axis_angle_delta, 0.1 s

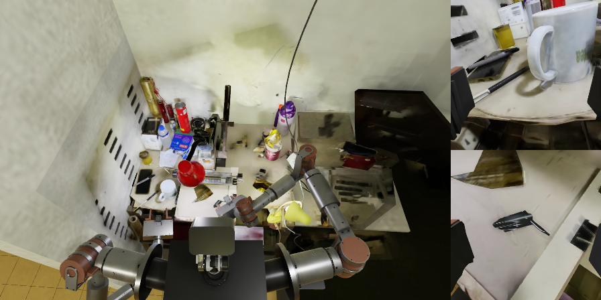R 320 -18 200, 58 37 -73, 54 -84 0, 71. L 330 340 64, 98 16 -12, 13 -96 -24, 72. Camera -181 -47 1373, 57 2 -82, 1 -100 -2

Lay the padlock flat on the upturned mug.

right position: 0.0 0.0 0.0; gripper: 7.2
left position: 1.3 -3.0 -1.4; rotation: -0.81 -0.49 -0.33 7.5; gripper: 7.2
